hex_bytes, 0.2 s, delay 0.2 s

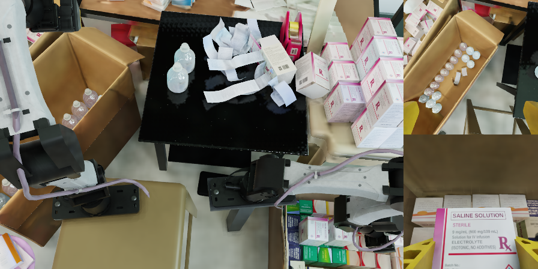R 581 1080 199, 77 64 -7, -6 -3 -100, 60. L -286 574 504, -5 88 48, 100 1 9, 94. Camera 895, 3 91 42, 100 -4 0

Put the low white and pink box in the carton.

8068017FF7FF8077FF128800800800800800800000
